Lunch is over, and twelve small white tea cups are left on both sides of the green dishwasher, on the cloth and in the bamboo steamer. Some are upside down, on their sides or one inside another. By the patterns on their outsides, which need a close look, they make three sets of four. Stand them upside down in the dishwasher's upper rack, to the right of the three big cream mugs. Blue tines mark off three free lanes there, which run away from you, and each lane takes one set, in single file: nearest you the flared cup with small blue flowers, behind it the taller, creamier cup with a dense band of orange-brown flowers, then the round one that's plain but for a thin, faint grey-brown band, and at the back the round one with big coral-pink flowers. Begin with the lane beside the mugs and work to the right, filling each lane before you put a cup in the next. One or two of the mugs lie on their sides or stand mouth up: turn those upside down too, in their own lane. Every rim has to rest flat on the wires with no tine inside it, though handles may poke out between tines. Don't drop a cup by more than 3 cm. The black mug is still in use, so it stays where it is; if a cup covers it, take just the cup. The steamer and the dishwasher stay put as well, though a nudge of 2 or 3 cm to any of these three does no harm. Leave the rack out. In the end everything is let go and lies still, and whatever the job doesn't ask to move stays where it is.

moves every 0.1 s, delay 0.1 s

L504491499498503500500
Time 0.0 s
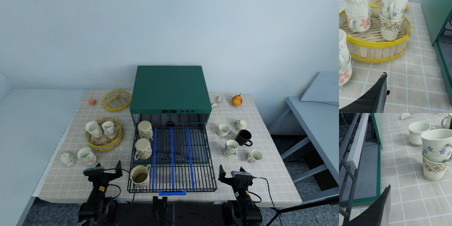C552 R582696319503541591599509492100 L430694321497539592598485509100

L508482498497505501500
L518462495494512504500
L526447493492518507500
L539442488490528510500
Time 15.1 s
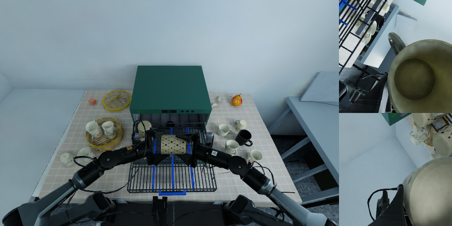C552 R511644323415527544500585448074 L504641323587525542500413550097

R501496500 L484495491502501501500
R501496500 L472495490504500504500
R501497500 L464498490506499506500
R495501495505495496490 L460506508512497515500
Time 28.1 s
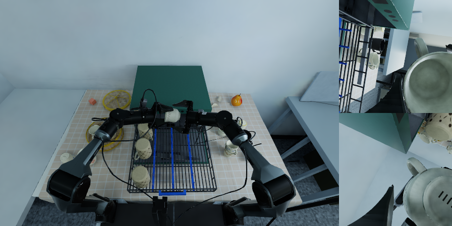C552 R506641358414536535485548413094 L506639357590530532526405516069

R500500500500500500460
R500500500500500500472
R500501498500500500487
R500501498500500500487
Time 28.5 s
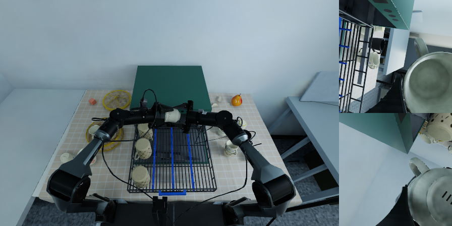C552 R506641358414536535485548414066 L506639357590530532526405516069

R500501498500500500487
R500501498
R500501498
R499501498
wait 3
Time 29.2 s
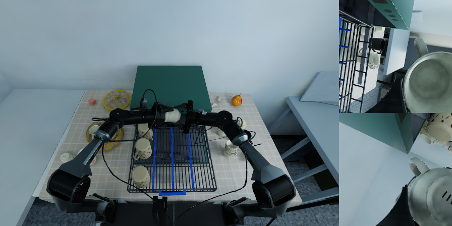C552 R506641358414536536484548414066 L506639357590530532526405516069

hold
hold
hold
L499500500499499500522
L499500500499499500522
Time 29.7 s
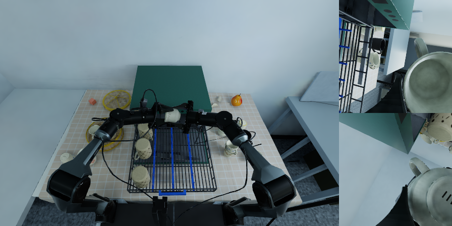C552 R506641358414536536484548414066 L506639357590530532526405516075

L500500500500500500515
R503496503
R503496504 L500501498
R502496504 L500501498
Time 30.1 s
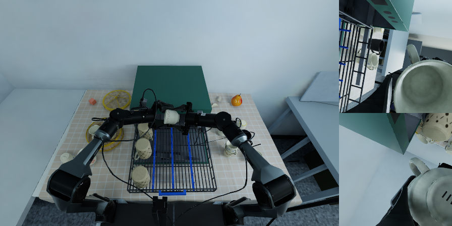C552 R505643357413537534486547413066 L506639357590530533525405518089

R502496503 L500501498
R502496503 L492499493
R502497503 L483498488501501502500
R503502495505498495490 L467502488502500506500
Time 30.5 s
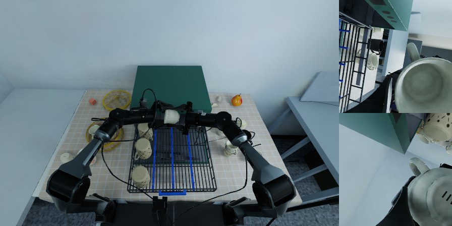C552 R505642357414536535485548413066 L504637356590529533525404516089

R504506488510495491490 L455508490502499510500
R505520479518489482490 L442525504505494520500
R504531472524484476490 L434539516507489528500
R503540470528480471490 L429550522508487535500
